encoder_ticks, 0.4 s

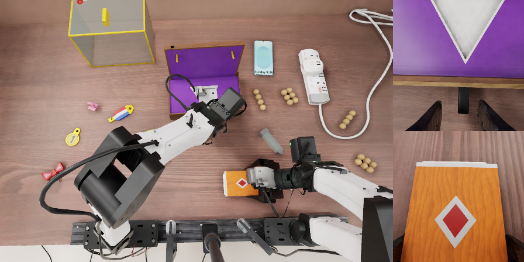R joints 2 81 16 -23 -46 -90, 137 -125 19, 0 71 -70, 100 1 0, 74. L joints -45 114 71 -32 -18 -45, 333 3 46, 40 4 -91, 7 -100 -1, 30. Camera 63 33 785, 30 0 -95, -1 -100 -1
2066,2973,2229,1781,1528,1025,74,1531,3340,2850,1689,1845,1535,30

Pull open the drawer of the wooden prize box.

2066,2973,2229,1781,1528,1025,68,1535,3357,2841,1726,1853,1542,30
